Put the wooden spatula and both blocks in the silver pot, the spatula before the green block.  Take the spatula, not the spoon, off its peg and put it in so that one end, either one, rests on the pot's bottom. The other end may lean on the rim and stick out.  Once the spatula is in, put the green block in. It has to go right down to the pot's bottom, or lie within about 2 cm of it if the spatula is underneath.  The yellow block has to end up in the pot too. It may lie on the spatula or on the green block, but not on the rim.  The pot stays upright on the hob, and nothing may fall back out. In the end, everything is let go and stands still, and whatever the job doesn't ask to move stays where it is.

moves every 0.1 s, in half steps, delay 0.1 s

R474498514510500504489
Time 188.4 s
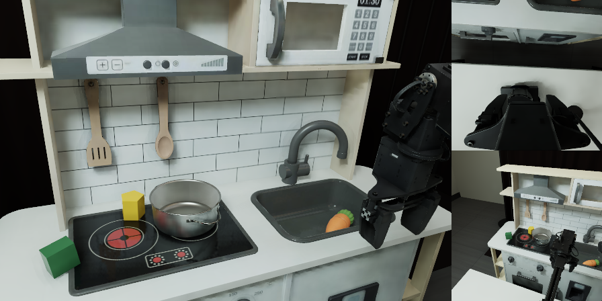C523 R546557329500600509409504458050

R444498530519500509489
R453500522515494508494
R453498522514494505500
R441496533522500509500
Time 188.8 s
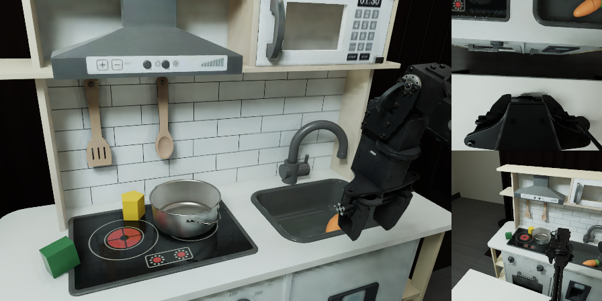C523 R539557333495598518408503460040

R427498537523494510500
R452500521513494506500
R452498521514494505500
R438496533522500509500
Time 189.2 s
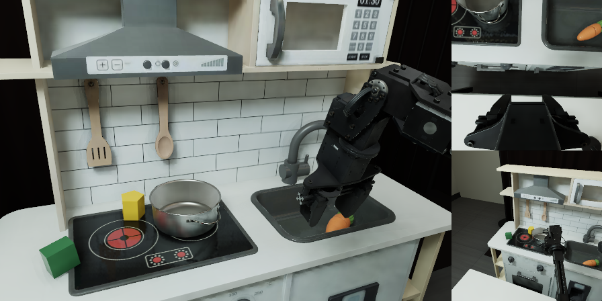C523 R529556338490595531408503461040

R425496535523496510500
R450500520513494506500
R450500520513496506500
R438496530522500509500
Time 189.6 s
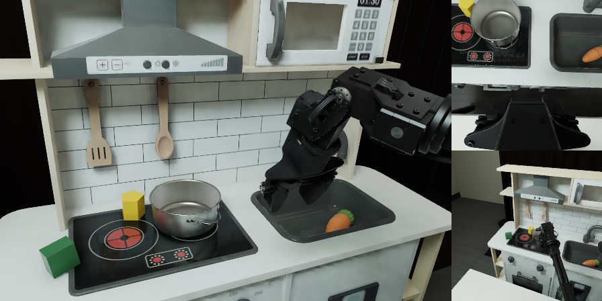C523 R519555344485589543408503462040

R425500532525496509500
R449502518513494506500
R450500517513496506500
R436496529520500510500
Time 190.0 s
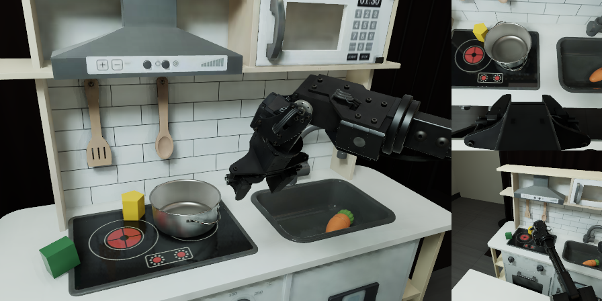C523 R510555349481583553408504462040

R424498531522496509500
R449504518512496505500
R449504518513498506500
R435496528522500512500
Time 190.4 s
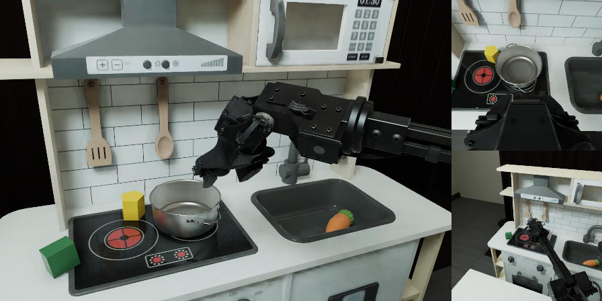C523 R500554355477574563407504463040

R425502530522496509500
R448506516513496504500
R450504517513496506500
R433498526520498510500
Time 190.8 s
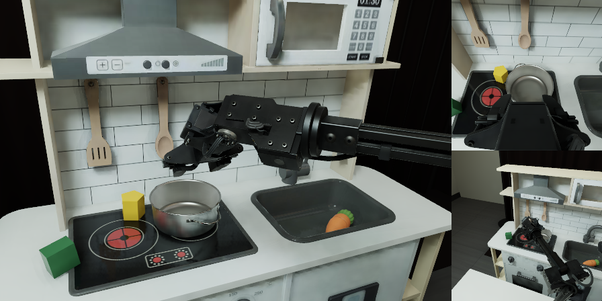C523 R489553361474561574407503465040

R425502530522498509500
R447510514513496504500
R448508516512496505500
R435498525519496509500
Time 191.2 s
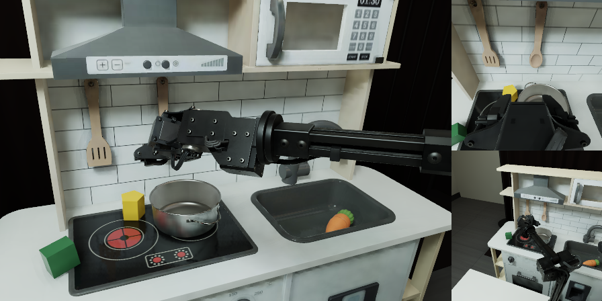C523 R479552367471549582406502466040

R422504530522496509500
R447512517512498505500
R450512517510496504500
R438500527519496509500
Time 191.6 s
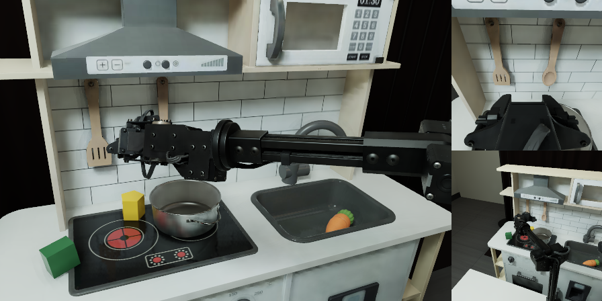C523 R468551372469536588406502466040

R434506529517496508500
R447516523510496504500
R457514521507496504500
R466510520506498503500
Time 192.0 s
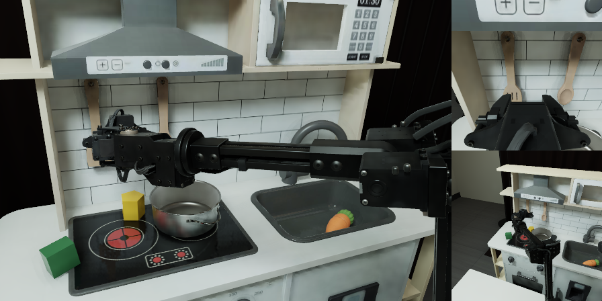C523 R459550377467525591406501466040

R474508520506498503500
R477508517
R480508514501498501500
R484508515503498503500
